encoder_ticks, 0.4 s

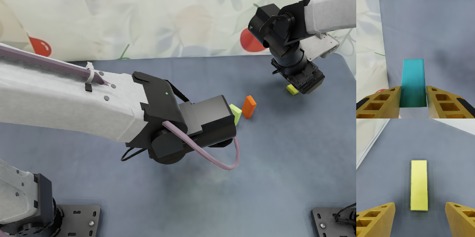R joints 26 110 70 -48 40 86, 358 -256 62, 30 -56 -77, -87 -48 1, 61. L joints -71 87 49 -45 -44 8, 194 98 94, 69 14 -71, -68 -18 -71, 29. Camera -101 58 537, 56 0 -83, 1 -100 1
2340,3300,2849,1500,2505,3023,61,1235,3042,2608,1541,1549,2136,29

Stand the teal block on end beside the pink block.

2347,3308,2850,1497,2563,3044,62,1170,3078,2692,1482,1574,2327,0
